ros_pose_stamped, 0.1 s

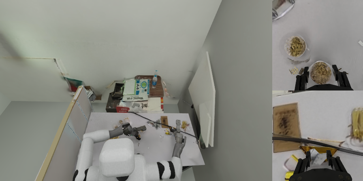R 425 -505 45, 65 -16 -74, -23 -97 0, 37. L 375 -118 61, 11 -41 -90, -97 -26 0, 56. Camera -101 -68 1325, 66 -4 -75, -7 -100 -1
right_pose: {position: {x: 0.4250, y: -0.5045, z: 0.0452}, orientation: {x: 0.927, y: -0.110, z: 0.355, w: 0.043}}
right_gripper: {position: 0.0370}
left_pose: {position: {x: 0.3753, y: -0.1180, z: 0.0606}, orientation: {x: 0.774, y: -0.595, z: 0.173, w: 0.133}}
left_gripper: {position: 0.0557}

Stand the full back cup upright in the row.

right_pose: {position: {x: 0.4248, y: -0.5035, z: 0.0370}, orientation: {x: 0.926, y: -0.118, z: 0.355, w: 0.041}}
right_gripper: {position: 0.0202}
left_pose: {position: {x: 0.3705, y: -0.1189, z: 0.0541}, orientation: {x: 0.772, y: -0.597, z: 0.170, w: 0.135}}
left_gripper: {position: 0.0457}
